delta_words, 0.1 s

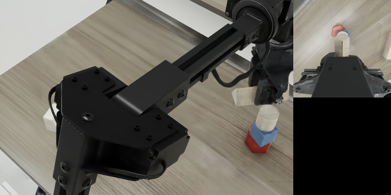R 158 444 390, 1 100 -1, 14 -2 -99, 22. Camera 595, 0 76 65, 100 0 0

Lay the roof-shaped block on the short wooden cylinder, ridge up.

R right 20 down 2 tipleft 1 close 6
